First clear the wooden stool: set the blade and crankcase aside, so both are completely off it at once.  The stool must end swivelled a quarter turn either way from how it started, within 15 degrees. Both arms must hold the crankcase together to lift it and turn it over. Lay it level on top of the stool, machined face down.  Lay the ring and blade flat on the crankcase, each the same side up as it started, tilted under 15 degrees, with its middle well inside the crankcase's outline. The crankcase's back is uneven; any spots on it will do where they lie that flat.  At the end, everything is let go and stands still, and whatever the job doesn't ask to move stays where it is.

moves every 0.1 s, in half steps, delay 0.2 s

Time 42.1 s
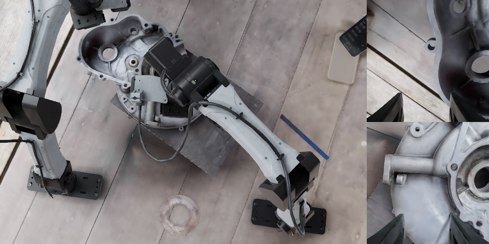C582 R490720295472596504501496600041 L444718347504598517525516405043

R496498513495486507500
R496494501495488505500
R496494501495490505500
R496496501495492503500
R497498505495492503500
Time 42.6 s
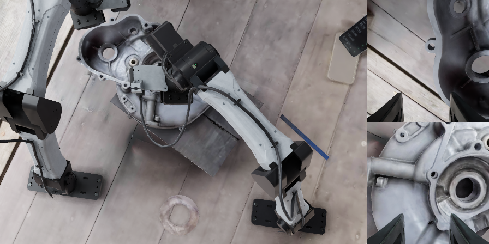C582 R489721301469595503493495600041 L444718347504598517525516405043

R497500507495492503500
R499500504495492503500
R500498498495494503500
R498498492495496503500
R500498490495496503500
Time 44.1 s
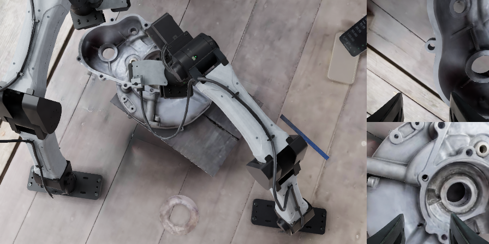C582 R488720304468595502488494599041 L444718347504598517525516405043

R500500492495500503500
R500500492495500503500
R498512492495500503500 L500514500494500501500
R496524493495498503500 L502530498490500502500
R493538495 L501552496484500503500
R489532498 L503564493478500504500
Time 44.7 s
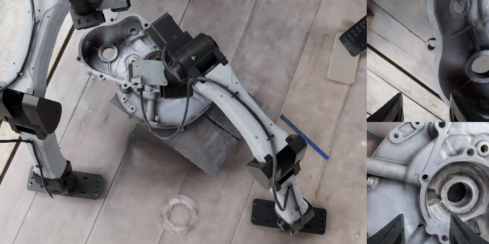C582 R488722304468595501487495599041 L444718347504598517525515405043

R488524500502498508500 L501566494478500504500
R487510498504498509500 L503556495482500504500
R487496498504498509500 L503542493486500503500
R489490496504498509500 L503532495490500502500
R491486496504498509500 L504530497490500502500
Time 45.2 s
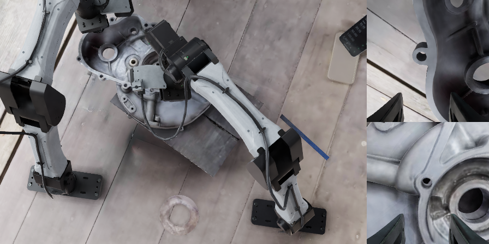C582 R488734304471596498487499599041 L444728347501600506525506403043

R495492493502500508500 L504532497490500502500
R496490493502500508500 L504532497490500502500
R495490493502500508500 L503528495492500502500
R495494493502500508500 L503526495494500501500
R495500493499500506500 L503524495
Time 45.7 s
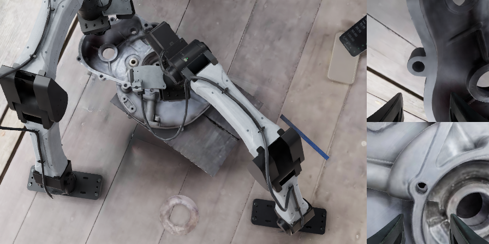C582 R488735305470595499487497599041 L444732347500600502525502403043

R496500493 L504520497
R496500493 L504514499
R496500493 L504510499
R498500492 L504508497
R498500492 L504508497
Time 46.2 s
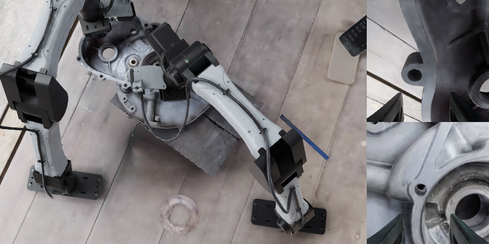C582 R487735305468595500487495599041 L444735346500600501525501403043

R498500492 L504508497
R498500492 L503508495
R498500490 L503508495
R498500492 L504508497
R498500492 L503508495
R498500490 L504508497
R498500490 L502508498
R498500492 L502508498
R498500492498500502460 L501508496496500501460
R498500492498500502460 L503508495496500501460
R499498494498500502479 L502508498498500500479
R500498500500504502488 L499508504500500502487
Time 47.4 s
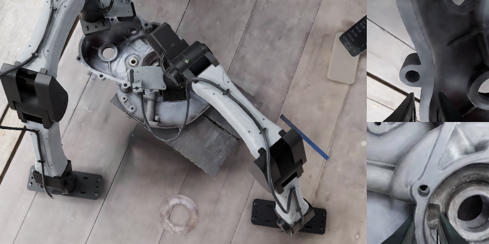C582 R487735304467595499486496599017 L444735346500600500525500403018

R500498500500506502488 L499508504500500502487
R498498500500506502488 L499508504500502502487
R498498500500506502490 L499508504
R500498502500506502490 L499508504
R496486499501506506490 L500504500
R491474496504506511490 L502500498
R492448481507506515490 L505484485
R496422470510506518490 L509470472502502502490
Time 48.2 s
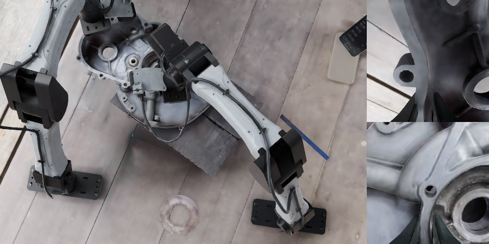C582 R487735304467594498484496599013 L444735345500600500526500403014

R499408464508508519490 L511464463
R505400444508508519490 L512454438502498502490
R511390433508506521490 L511444420504494501490
R513382422513504522490 L510434408504492501490
R513386422513500524490 L510436406508488500490
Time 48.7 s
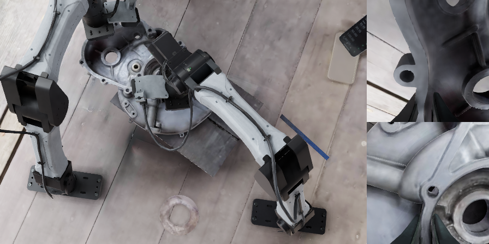C582 R489735298468595497483498599011 L447735341501600498524498403013

R514394428515498526490 L506442407511486502490
R514408428515494526490 L503454404511484502490
R504416456515498526490 L500460437511488502490
R502422457515496526490 L498466439511486502490
R501426453515496526490 L499468435513486502490
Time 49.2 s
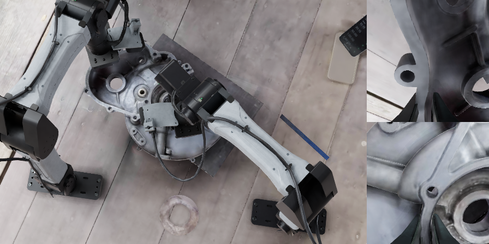C582 R494731281470595494479500598011 L450731322501600495528495404013

R508430439513494526490 L502470416511484502490
R502424457513498526490 L498464437511486502490
R502424457513498526490 L498464437511486502490
R501432453513496526490 L499472433511486502490
R506438438511492526490 L502476416511484502490
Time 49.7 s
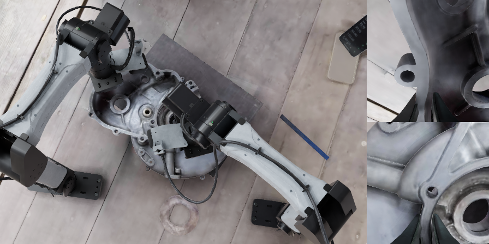C582 R499730270470595492473500596011 L452730308501600496534496406013

R499434455511496526490 L497474435510486500490
R496434458509496527490 L493474436508486500490
R493440454509494525490 L493478434509486502490
R498444441509492525490 L496480417509484502490
R494442458507496525490 L493478436509486502490
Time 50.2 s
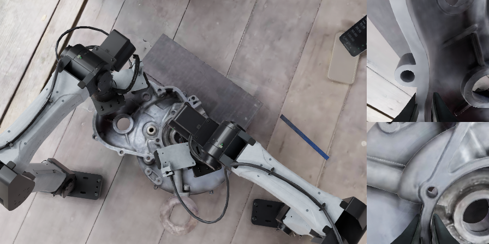C582 R503730260471595491467499594011 L454729295501600497541496409013

R490442459507494527490 L487478435509484502490
R487446458505492527490 L484482432507482503490
R489450445505488527490 L485486415507480503490
R484446462505494527490 L484484438507484503490
R482448463503494526490 L481484436506482501490
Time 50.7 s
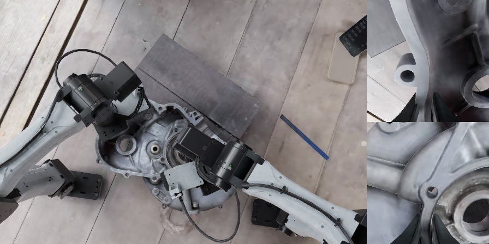C582 R507729249472595488459499591011 L455728280501600497548497412013

R480450461503490526490 L480486433508482500490
R482452449503488526490 L479488416508478498490
R478452464504494528490 L482486438506484501490
R477452466502494528490 L480486443507484496490
R476454464501490526490 L482488438506482491490
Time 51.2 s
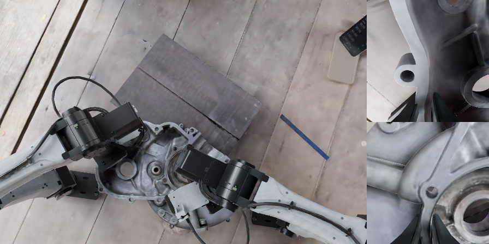C582 R509729240474596486449499586011 L454728264502600498558497418013

R476454454499486527490 L480490422507478486490
R475452466499492527490 L483488444505482487490
R479452465497494527490 L487486445504482489490
R478452464497492527490 L488488439500482492490
R480454451495488525490 L486490421498480490490
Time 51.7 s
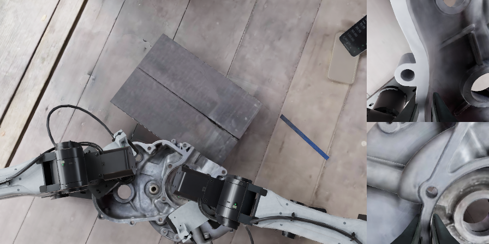C582 R508729232476596483439498579011 L451727250506600499567495426012

R478454464495494525490 L489490445498484492490
R478458464495494525490 L491494445498484498490
R480462461495492525490 L492498438500484508490
R481464455495490525490 L491500426500480512490
R481484457494490524490 L492520430502480512490
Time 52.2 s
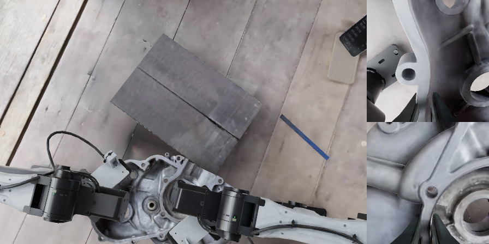C582 R508729225477595480431499573011 L449727237508600499574494433012

R480504461494490524490 L491540436502482512490
R476508470494494524490 L489544453502486510490
R474522481494500524490 L489560474502492508490
R471530487493504524490 L488570490501496506490
R468526492493506524490 L485570499501498506490
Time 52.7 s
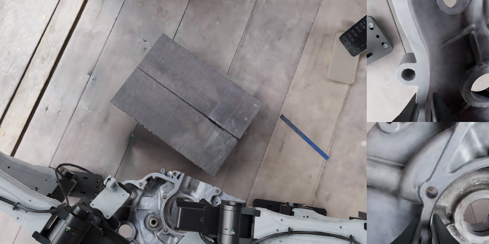C582 R510737218480595478424499565011 L450734224504600500581497442012

R466528494493508524490 L484572501501500506490
R466526494493508524490 L480568504502500508490
R464526495493508524490 L479566506502502508490
R464514495494506522490 L479552506504502509490
R464504495494506520490 L477538507504502509490
